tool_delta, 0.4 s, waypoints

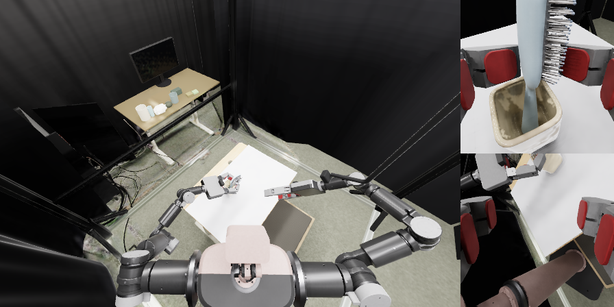R 218 957 454, -69 70 17, 72 68 12, 106. L 19 1154 657, 78 44 44, 43 13 -89, 14. Camera 1293, -2 78 62, 100 3 0

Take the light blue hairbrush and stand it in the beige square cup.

R500500500 L502499500501500500549
